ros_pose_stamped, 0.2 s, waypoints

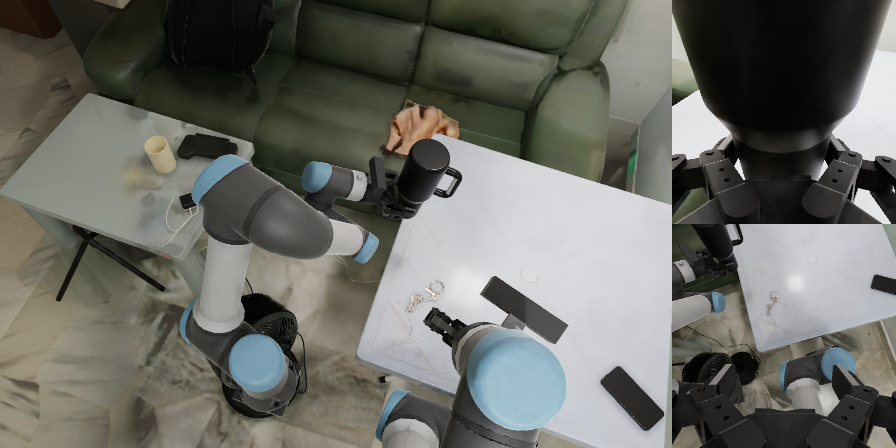R 44 -117 945, 37 0 -93, -27 -96 -11, 85. L 544 53 462, 37 -80 -48, -91 -41 -2, 72. Camera -197 -6 1645, 45 16 -88, 34 -94 0
right_pose: {position: {x: 0.0440, y: -0.1165, z: 0.9450}, orientation: {x: -0.971, y: 0.146, z: -0.188, w: 0.028}}
right_gripper: {position: 0.0849}
left_pose: {position: {x: 0.5437, y: 0.0530, z: 0.4623}, orientation: {x: 0.719, y: -0.471, z: 0.433, w: 0.270}}
left_gripper: {position: 0.0721}

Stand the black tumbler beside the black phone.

right_pose: {position: {x: 0.0438, y: -0.1166, z: 0.9452}, orientation: {x: -0.971, y: 0.146, z: -0.188, w: 0.028}}
left_pose: {position: {x: 0.5469, y: 0.0128, z: 0.4578}, orientation: {x: 0.698, y: -0.499, z: 0.424, w: 0.288}}
left_gripper: {position: 0.0479}
